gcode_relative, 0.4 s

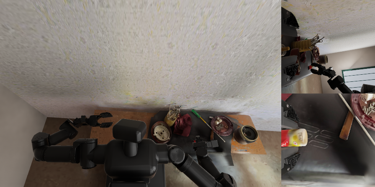R 173 -562 43, 31 -34 -89, -95 -13 -29, 37. L 289 177 295, 11 -99 -5, -98 -10 -17, 42. Camera -125 -49 1398, 51 0 -86, 0 -100 0

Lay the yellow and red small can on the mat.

T1 G91 G1 X0.6 Y-0.3 Z-11.5 A0.0 B0.0 C0.0 S0.0
T2 G91 G1 X0.0 Y0.0 Z0.0 A0.0 B0.0 C0.0 S42.4
